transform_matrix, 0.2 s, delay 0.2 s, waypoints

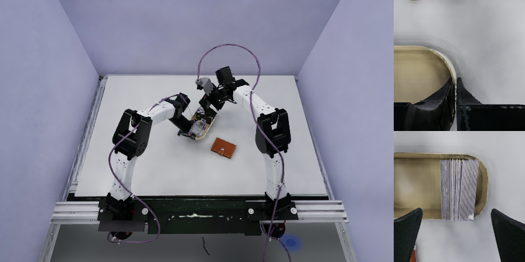R 464 -58 98, 27 56 -78, 89 -46 -2, 80. L 342 17 23, -26 -65 -72, -88 47 -11, 3. Camera -164 13 953, 50 -1 -86, 0 -100 1
right matrix: 0.375 0.887 0.269 0.464 0.690 -0.461 0.558 -0.058 0.619 -0.024 -0.785 0.098; gripper: 0.080
left matrix: -0.402 -0.879 -0.257 0.342 -0.602 0.465 -0.649 0.017 0.689 -0.106 -0.717 0.023; gripper: 0.003

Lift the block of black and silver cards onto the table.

right matrix: 0.367 0.887 0.280 0.469 0.686 -0.462 0.562 -0.057 0.628 -0.014 -0.778 0.094
left matrix: -0.397 -0.880 -0.261 0.338 -0.595 0.463 -0.656 0.015 0.699 -0.105 -0.708 0.019; gripper: 0.000
